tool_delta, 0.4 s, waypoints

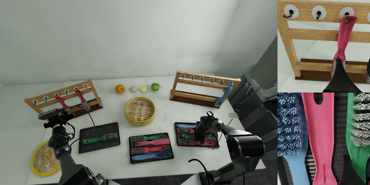R 364 906 333, 3 100 -2, -9 -2 -100, 25. L -457 667 393, -43 31 85, 89 0 45, 39. Camera 926, -2 79 62, 100 2 0

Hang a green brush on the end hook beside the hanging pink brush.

R500500489500500500488 L506528461494509508501
